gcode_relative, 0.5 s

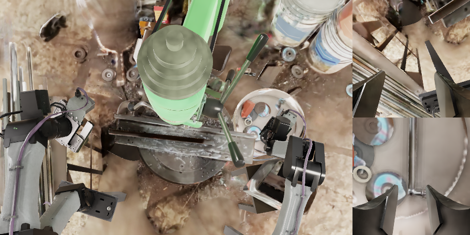R 491 -319 -239, 62 -19 -77, -29 -96 0, 43. L 199 376 133, 38 -16 -91, -38 -92 0, 75. Camera 119 24 965, 25 8 -96, 29 -96 0

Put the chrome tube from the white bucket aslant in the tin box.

T1 G91 G1 X11.5 Y-1.9 Z-35.9 A-0.3 B0.7 C-0.2 S41.6
T2 G91 G1 X0.0 Y0.0 Z0.0 A0.0 B0.0 C0.0 S76.0
